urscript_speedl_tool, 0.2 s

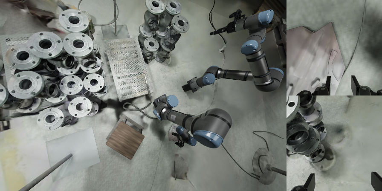R 785 578 701, -23 88 41, 88 1 48, 88. L 625 1074 -263, 0 100 0, -95 0 31, 36. Camera 1172, 22 96 17, 97 -22 0

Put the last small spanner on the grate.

speedl(in_tool([0.000, 0.000, 0.000, 0.00, 0.00, 0.00]), a=5) # right
rq_move(0) # right
speedl(in_tool([-0.002, -0.009, 0.093, 0.00, 0.01, 0.01]), a=5) # left
rq_move(151) # left
